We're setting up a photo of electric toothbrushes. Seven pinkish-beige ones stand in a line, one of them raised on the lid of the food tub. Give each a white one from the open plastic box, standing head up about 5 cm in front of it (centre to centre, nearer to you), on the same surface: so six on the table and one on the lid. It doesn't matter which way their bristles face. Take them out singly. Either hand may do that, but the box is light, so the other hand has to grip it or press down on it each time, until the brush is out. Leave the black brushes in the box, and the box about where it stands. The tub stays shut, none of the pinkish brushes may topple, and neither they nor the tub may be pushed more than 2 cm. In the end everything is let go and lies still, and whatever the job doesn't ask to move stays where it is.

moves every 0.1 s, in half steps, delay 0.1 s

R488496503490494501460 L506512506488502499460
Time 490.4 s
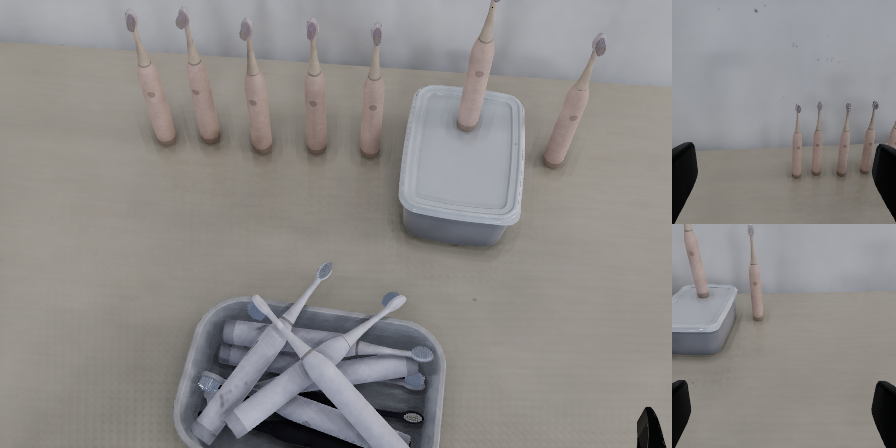C556 R570635301510527596599503489100 L421603312515503599599504485100

R476490506478486500460 L511524511476504500460
R459482511464474499460 L521542518456508497460
R445474516454468497476 L530552520444512496461
R435476521447464494489 L537558517435514495474
R432480523445462492500 L541560511433516495491
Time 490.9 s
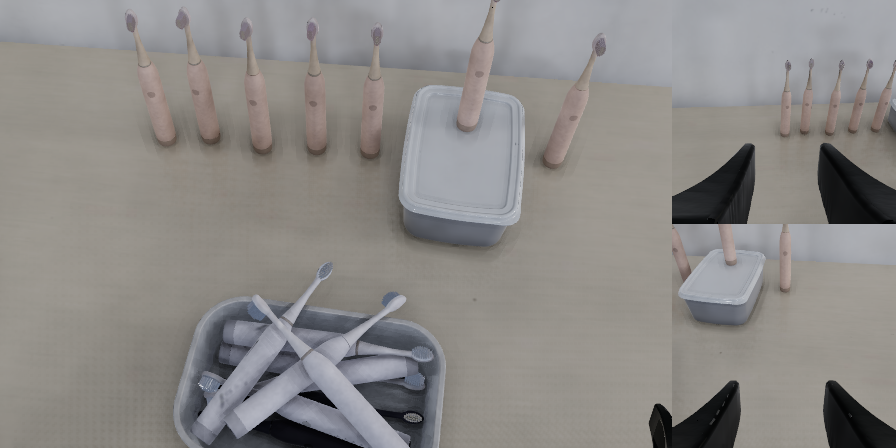C556 R563632303497547588600502502044 L425610315519527594598500480031

R428488525447460488500 L549560506433518493500
R424492526447460486500 L550560504435518491500
R418500528449460484500 L554560502435520489500
R410504531449460482500 L556558502437522489500
R398512532448458480500 L558560504437524487500
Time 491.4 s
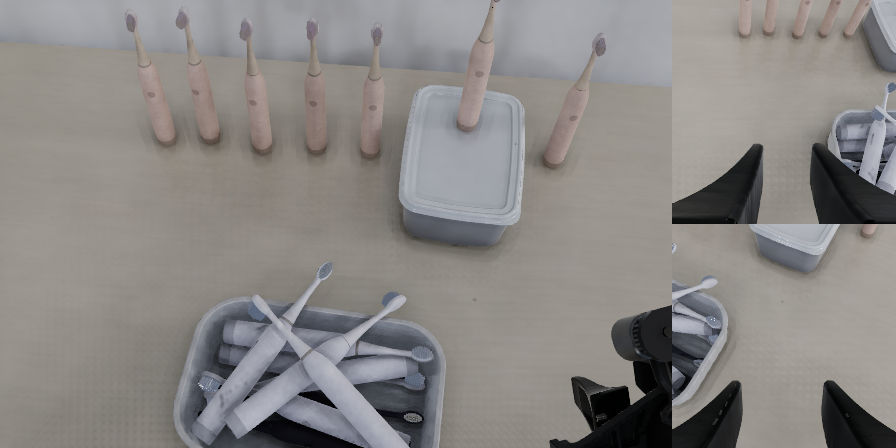C556 R547630308481577560595501530043 L434623316531566569595485472027

R390518532448458478500 L561562506439522484500
R382530531452460477500 L563568507439522482500
R376540527456462477500 L565572509440522478500
R375552519462466477500 L567580511440520474500
R377558515468470476500 L569586511440516472500
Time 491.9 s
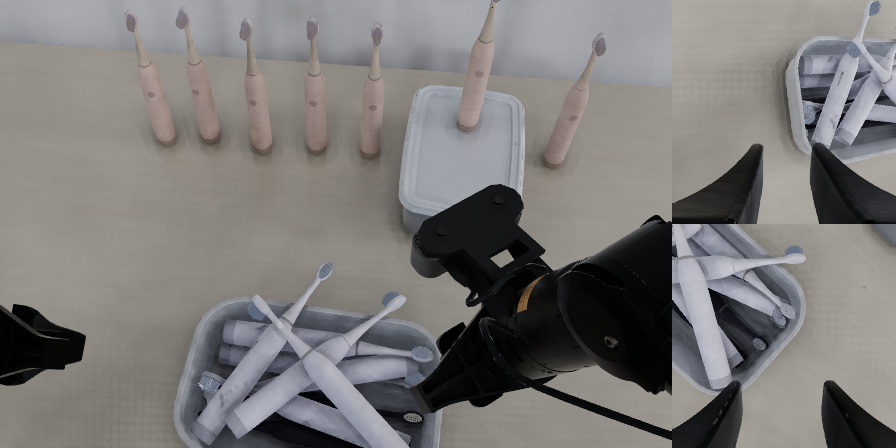C556 R523636316483595524583501555043 L446639318546584527587462471027

R392560506474476478500 L563586509444512472500
R406558499478480480500 L557578508450508474500
R431548495485484483500 L546560503462506477500
R452538496489488487500 L538544501472504480500
R476520498493494492500 L526522500485502487500
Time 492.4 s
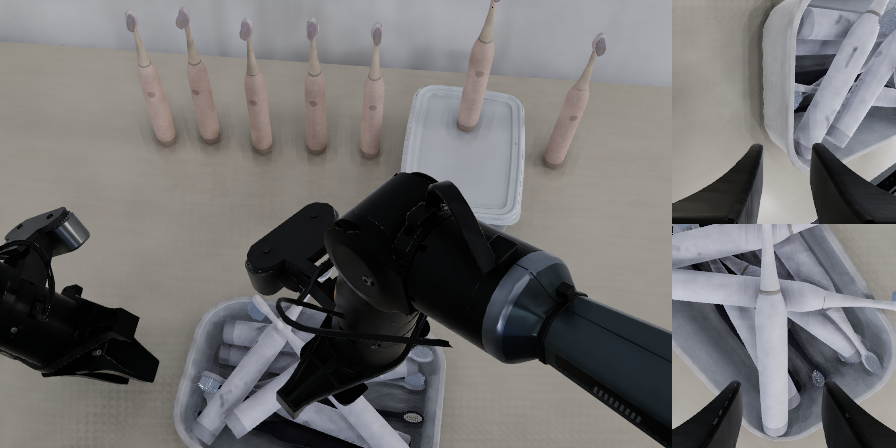C556 R502648317493600505573502568043 L455657320559580494579440485027

R490508499498498494500 L516506499491502491500
L512496497496502494500
L510494497498502494500
L508494497
L508494495
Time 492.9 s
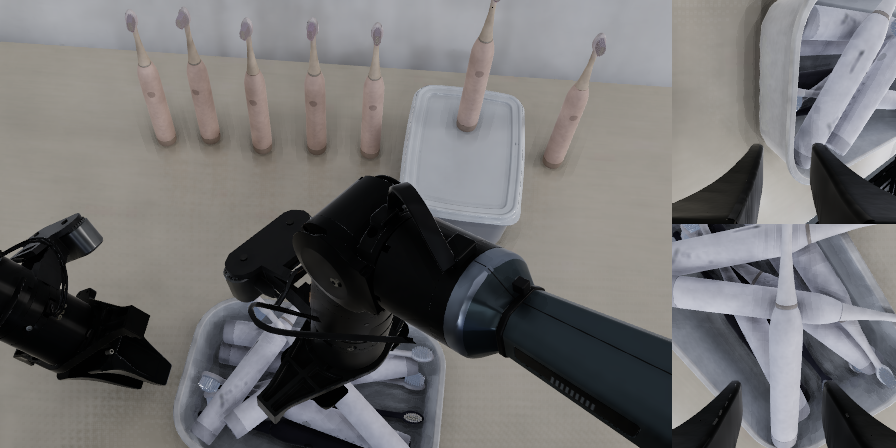C556 R500649317494600504572502569043 L457659321562578490577437488027

L506496496
L504498498
hold
hold
hold
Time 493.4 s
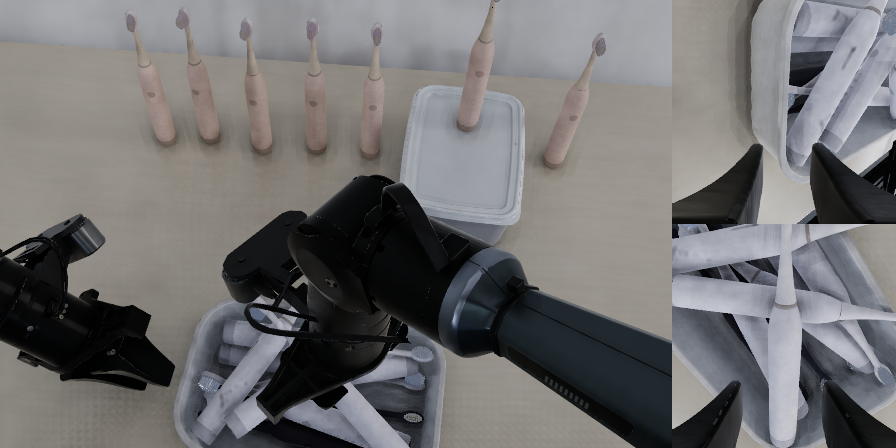C556 R500649317495600504572501570043 L458659320563577489576436488027

L506512506
L513524513
L521532512
L525536512
L521532508
L516526505
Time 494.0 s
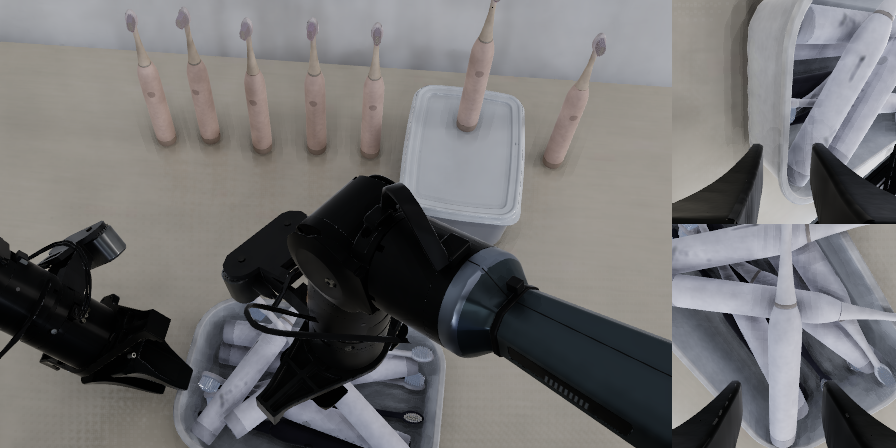C556 R500649317495600504572501570043 L462663321564576487575435488027

L506518502
L500512500
L498508498
L496508496
L496508496
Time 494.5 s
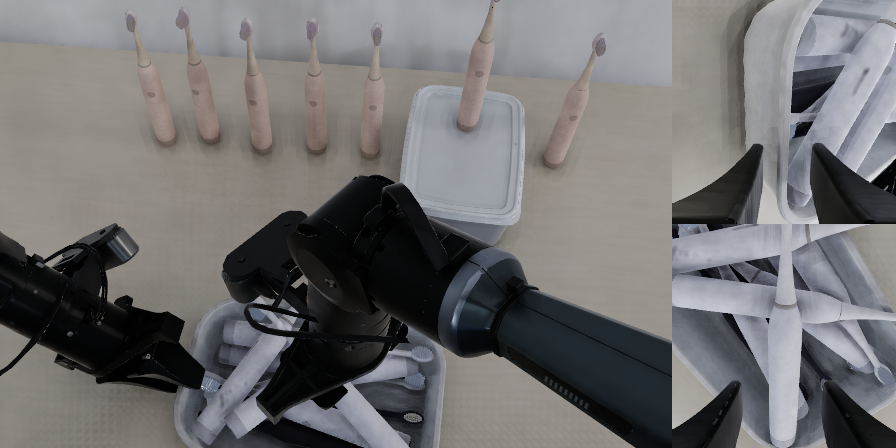C556 R500649317495600504572501570043 L464665322564576489575435487027

L496508496
L498506496
L498504498
hold
hold
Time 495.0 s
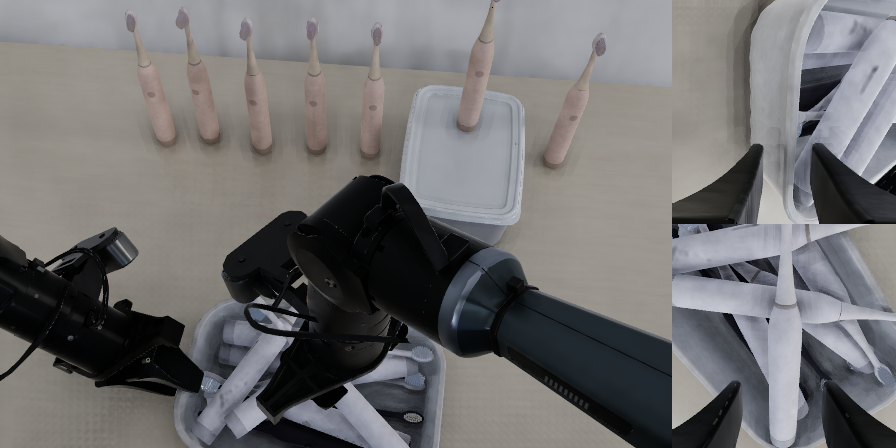C556 R500649317495600504572501570043 L463666321563576489575436488027

hold
R500518504496500496500 L500500500500500500495
R498536506491500493500 L500500500500500500495
R500552504487500489500 L500500500500500500492
R502558502485502487500 L500500500500500500492
R504554500489502489500 L500500500500500500492
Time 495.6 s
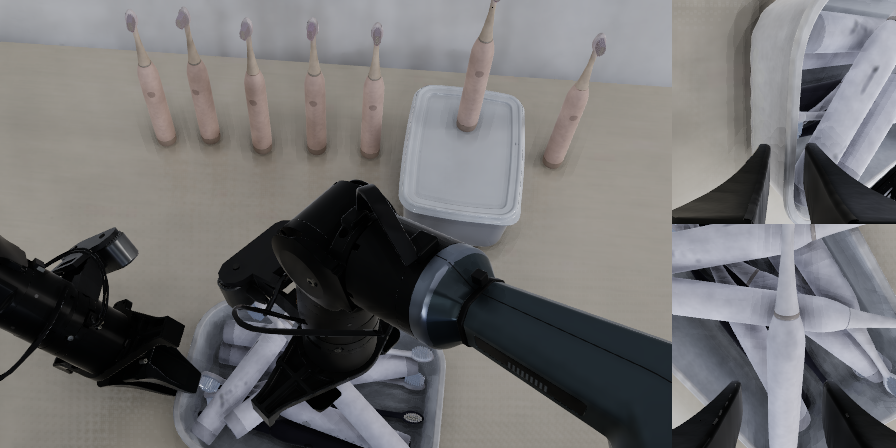C556 R499656317500600499572500570042 L463666321563577489576436488018

R504550498491502493500 L500500500500500500493
R504536500496500496500 L500500500500500500495
R502526502 L500500500500500500495
R502516500 L500500500500500500495
R504512500 L500500500500500500495
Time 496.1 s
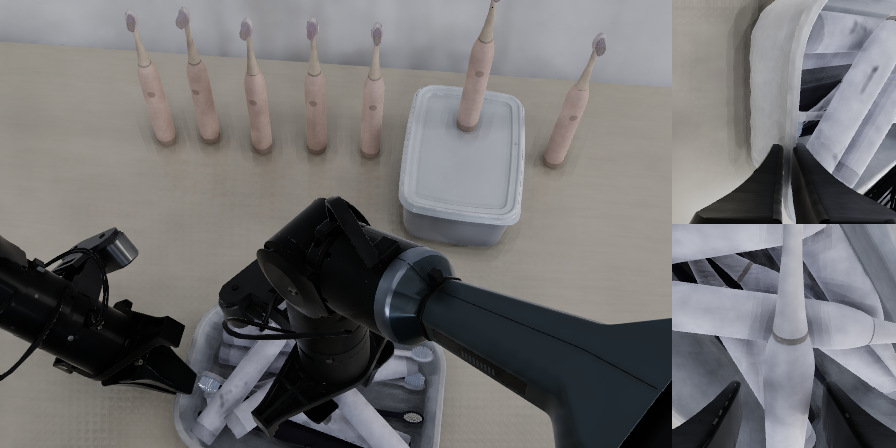C556 R500663317505600494572500570042 L463666321563576489575436488006

R504508500 L500500500500500500495
R506508500 L500500500500500500495
R506508500 L500500500500500500506
R504506500
R502504500
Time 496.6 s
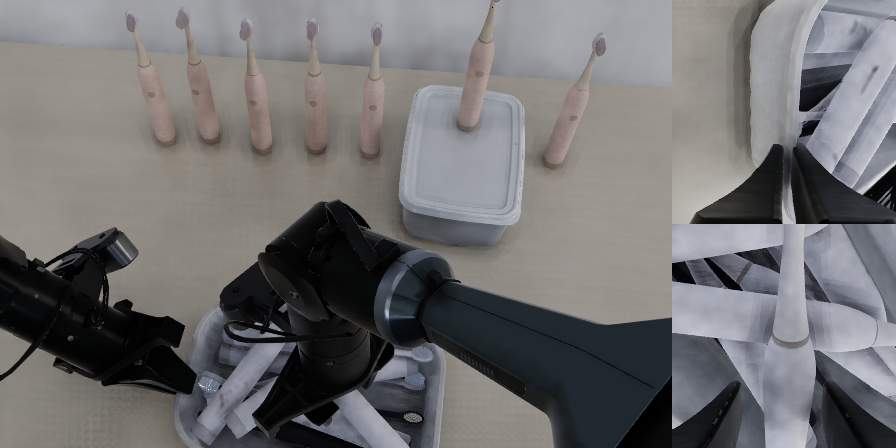C556 R500664317505600494572500570042 L463666321563576489575436488006

hold
hold
hold
hold
hold
R500500500500500500468
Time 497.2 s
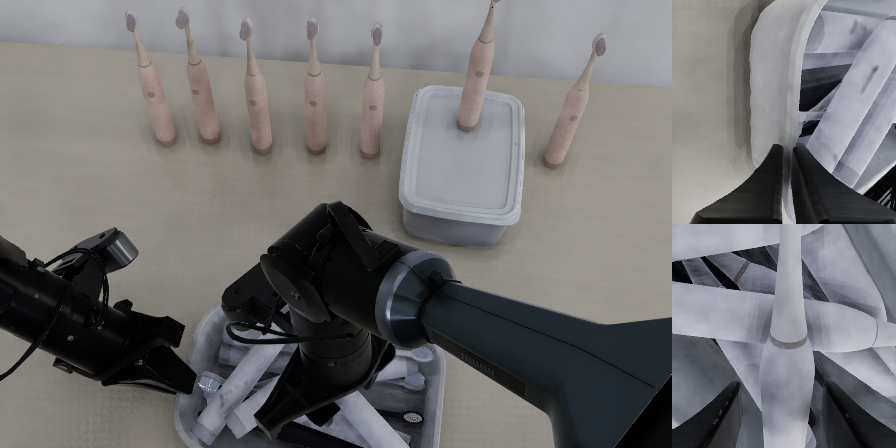C556 R500664317505600494572500569042 L463666321563576489575436488006

R500500500500500500468
R500500500500500500482
R500500500500500500487
R500500500500500500487
R500500500500500500487
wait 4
R500486500
R500474500
R500446500507500508490
R498418502515500517490
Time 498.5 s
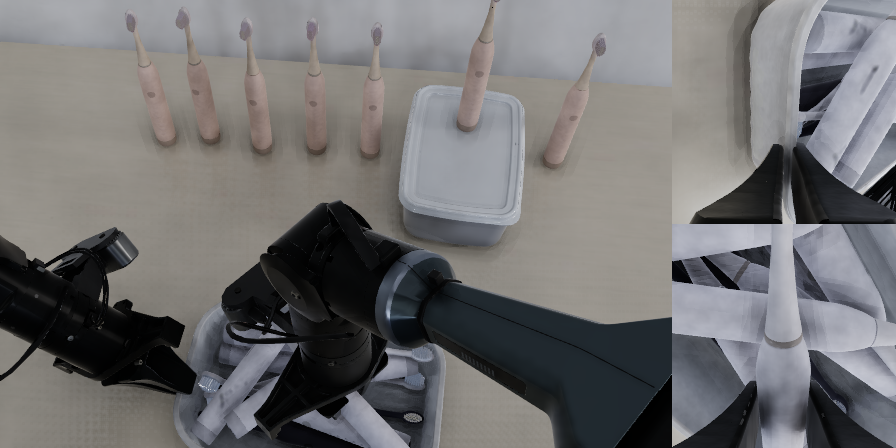C556 R500663317505600495572500569024 L463666321563576489575436487006

R488398525530504530490
R481396548543508539490
R470410580551514544490
R462422605556518548490
R459428619558520548490
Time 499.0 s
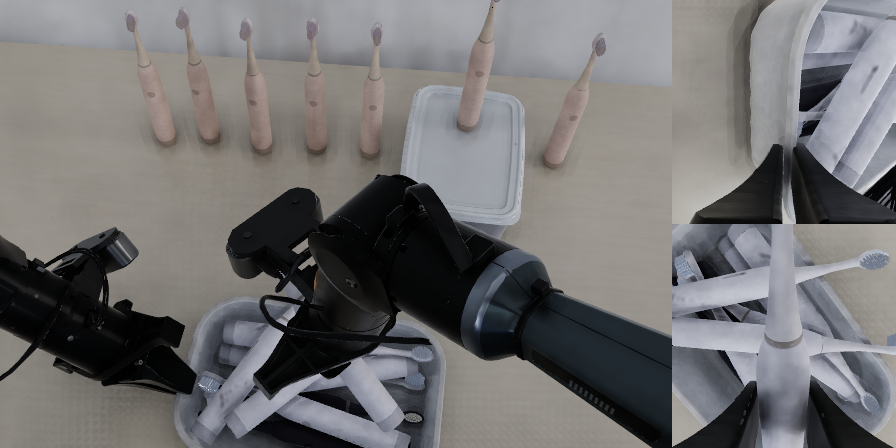C556 R497647325484597518575500566024 L463666321563576489575436487006

R457426624558520550490
R455424620556516552490
R454424614556512556490
R459438599552508554490
R464456587550506550490
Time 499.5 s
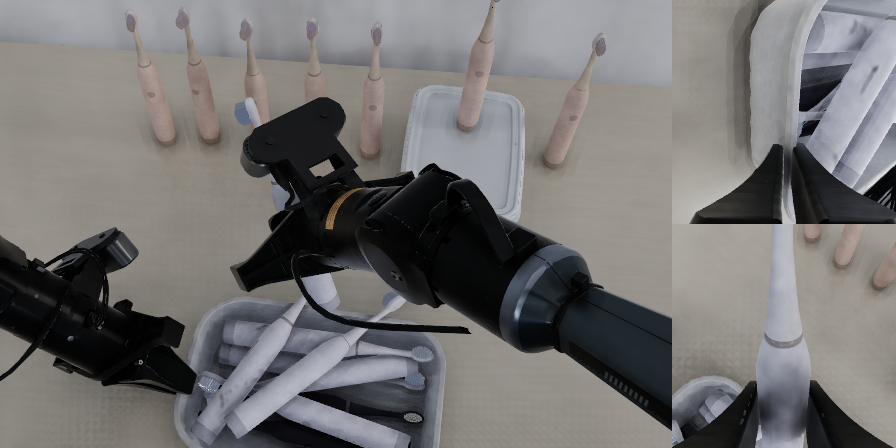C556 R489636348458573554582505557024 L463666321563576489575436487006

R484488575545510543490
R503510568543514537490
R537530571544526523490
R564542575543534513490
R566544577538534503490
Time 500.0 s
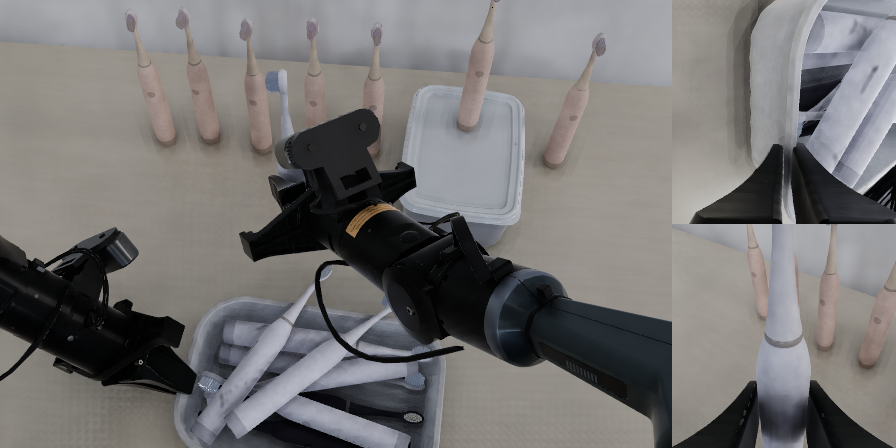C556 R489641362450544575585509551024 L463666321563576489575436487006

R560542576534530497490
R533528564524520498490
R510516551516510499490
R497492536512504503490
R494476523512502503490
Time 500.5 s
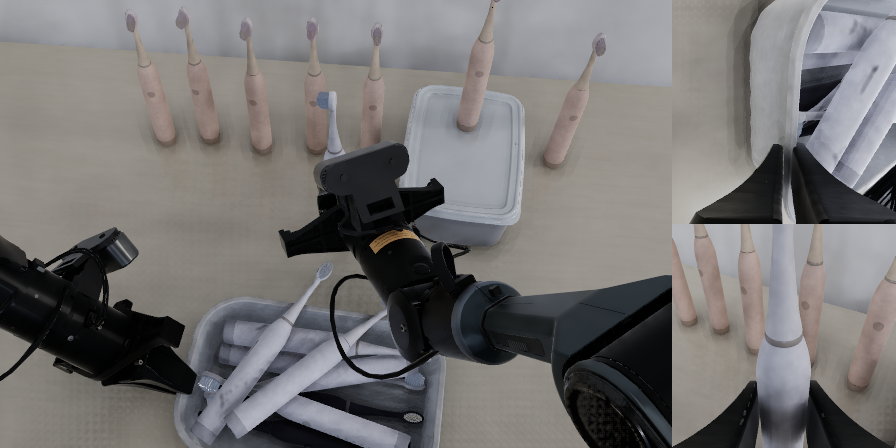C556 R498655374464535586592501538024 L463666321563576489575436487006

R495470514510502503490
R495470512510502503490
R495470512508502503490
R495472512508502503490
R497476508506500504490
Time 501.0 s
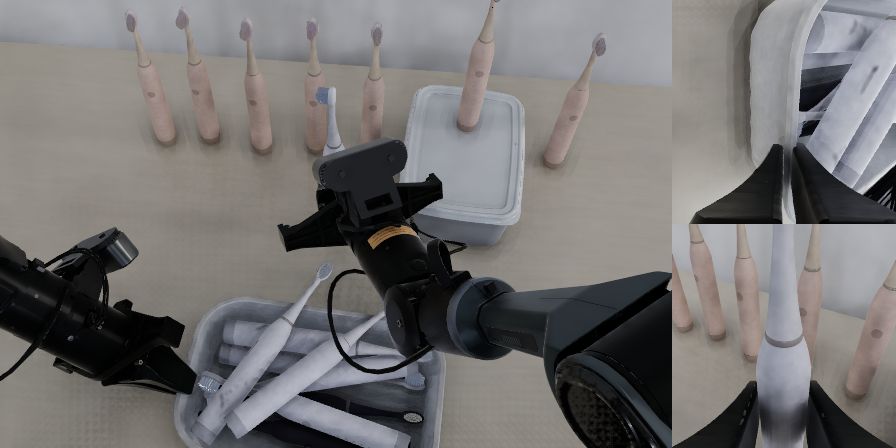C556 R498654375464533587593501538024 L463666321563576489575436487006

R498484504
R498490502
R496492500
R498492500
R498494500
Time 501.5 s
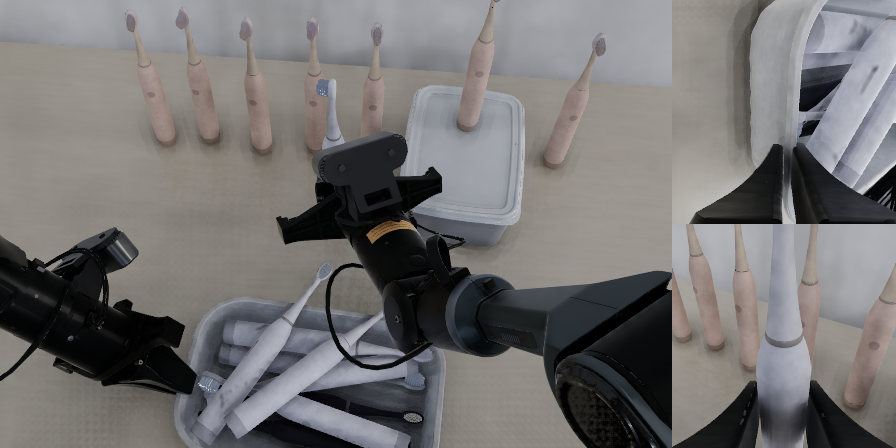C556 R497652376464531588593501537024 L463666321563576489575436487006

R498496500
hold
hold
hold
hold
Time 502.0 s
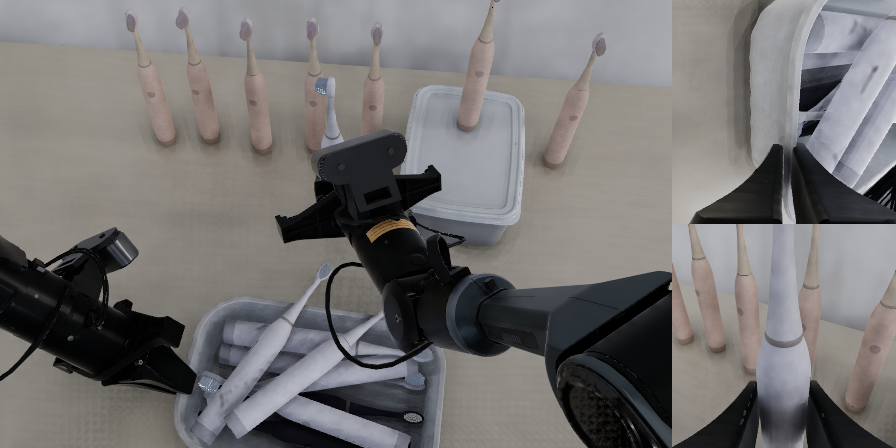C556 R497652376464531588593501538024 L463666321563576489575436487006

R492504521
R483508543502500502490
R477518564
R477534570
R481546564
R484552555496500498490
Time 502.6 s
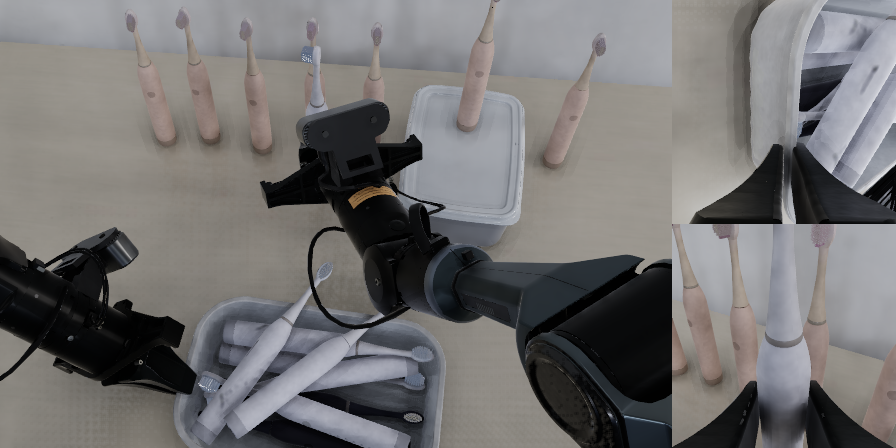C556 R493651387463526589593502538024 L463666321563576489575436487006

R489554537
R496556522
R499548508494500496490
R500538504
R502528502
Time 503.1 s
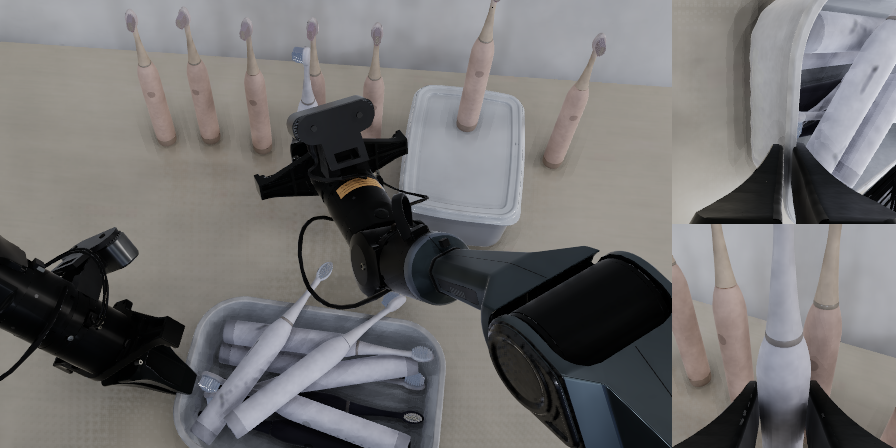C556 R490658394463527589593502538024 L463666321563576489575436487006

R502520500
R504518500
R504516500
R504516500
R504516500
R502514500
R502510500
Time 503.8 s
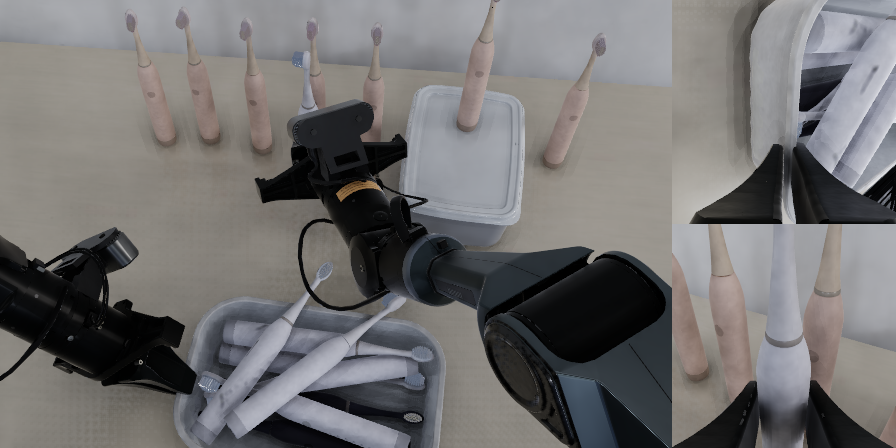C556 R490660394463528589593502538024 L463666321563576489575436487006

R500506500
R500506500
R500504498
R502504498
R500504498
R500504498
R502504498
R502504498
R502504498
hold
R500504498500500500519
R500504498500500500519
R500502500500500500513
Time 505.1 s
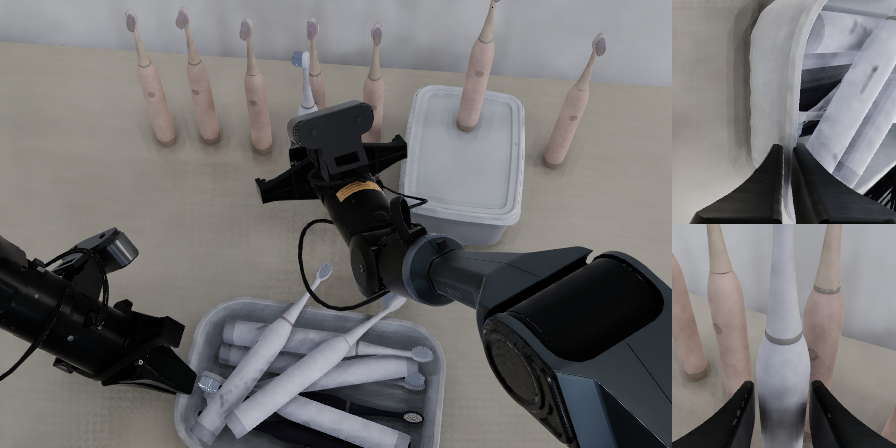C556 R490660394463528589593502538034 L463666321563576489575436487006

R500502500
hold
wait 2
R505498490
R508494479
R515480459498500502500
